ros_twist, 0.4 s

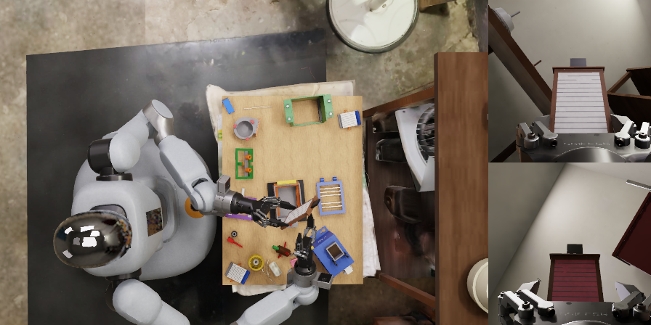R 545 -62 403, 2 82 57, 49 49 -72, 97. L 507 -39 394, 87 -29 39, -49 -49 72, 80. Camera 343 132 1992, 2 1 -100, 99 -12 2

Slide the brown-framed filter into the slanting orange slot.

right_twist: {linear: {x: 0.001, y: 0.005, z: 0.004}, angular: {x: 0.00, y: 0.00, z: 0.00}}
right_gripper: {position: 0.096}
left_twist: {linear: {x: 0.000, y: 0.000, z: 0.000}, angular: {x: 0.00, y: 0.00, z: 0.00}}
left_gripper: {position: 0.039}
